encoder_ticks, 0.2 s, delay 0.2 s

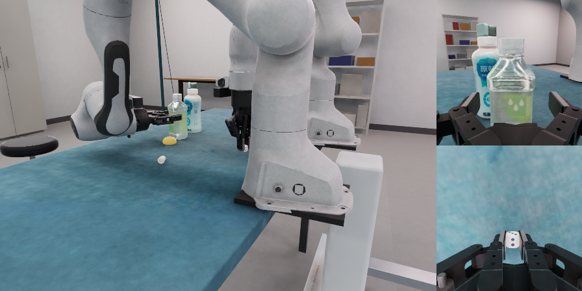R joints 57 1 6 -166 -2 166 41, 150 50 44, 0 -2 -100, -36 -93 2, 16. L joints 9 52 -16 -105 -63 90 107, 456 -45 86, -43 -90 1, -90 43 1, 85. Camera -152 842 276, 42 -87 -27, -90 -44 0
2696,2056,2117,155,2020,3937,2520,16,2146,2640,1870,856,1332,3073,3270,85

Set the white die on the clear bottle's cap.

2639,1929,2083,164,2063,3812,2506,0,2153,2638,1879,870,1342,3056,3264,85
